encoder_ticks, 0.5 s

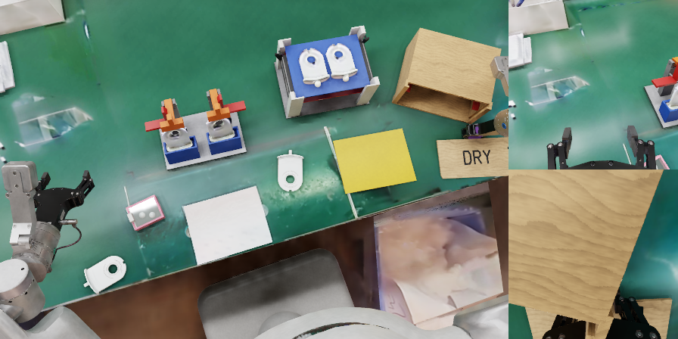R joints -8 75 -16 -79 93 54 -14, 318 -565 19, 17 -6 -98, -28 -96 1, 34. L joints 1 10 -23 -115 23 53 -58, 468 317 186, 77 -23 -59, -28 -96 0, 71. Camera 173 37 1036, 22 -8 -97, -33 -94 0
1961,2897,1871,1151,3108,2657,1894,34,2063,2166,1784,740,2307,2654,1387,71

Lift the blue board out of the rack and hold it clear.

1769,3066,1941,1062,3308,2527,1916,46,2063,2166,1784,740,2307,2654,1387,71
